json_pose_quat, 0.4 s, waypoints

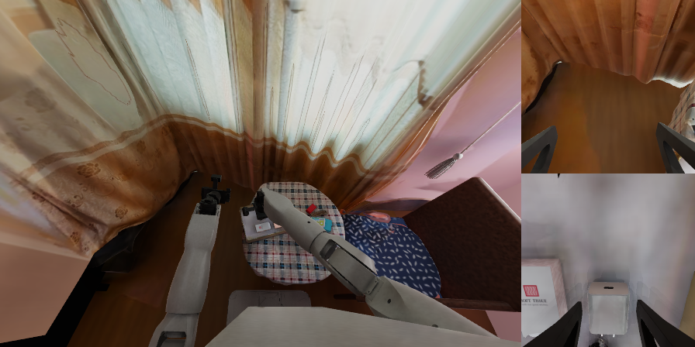R 536 62 47, -3 11 -99, 97 26 -1, 49. L 599 279 222, 77 6 -63, -3 -99 -14, 89. Base. Camera 158 59 953, 60 0 -80, 0 -100 0
{"right": {"position": [0.536, 0.062, 0.047], "rotation": [0.046, -0.608, -0.792, -0.032], "gripper": 0.049}, "left": {"position": [0.599, 0.279, 0.222], "rotation": [0.055, -0.902, 0.044, -0.426], "gripper": 0.089}, "base": [0.000, 0.000, 0.000]}

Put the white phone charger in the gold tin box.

{"right": {"position": [0.532, 0.060, 0.120], "rotation": [0.045, -0.610, -0.791, -0.035], "gripper": 0.080}, "left": {"position": [0.599, 0.279, 0.223]}}
